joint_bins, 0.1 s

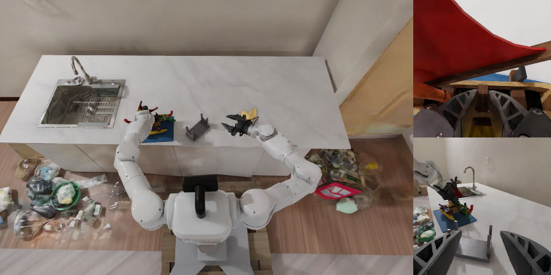R joints -18 -27 0 -86 75 -10 30, 546 -131 233, 53 82 -21, 84 -54 1, 49. L joints 2 -57 28 -41 -126 28 18, 676 351 68, 57 10 -82, 19 -98 1, 12. Camera -182 -29 1351, 48 1 -88, -2 -100 -2

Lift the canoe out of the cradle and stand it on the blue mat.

128 128 128 128 128 128 128 165 128 128 128 128 128 128 128 0
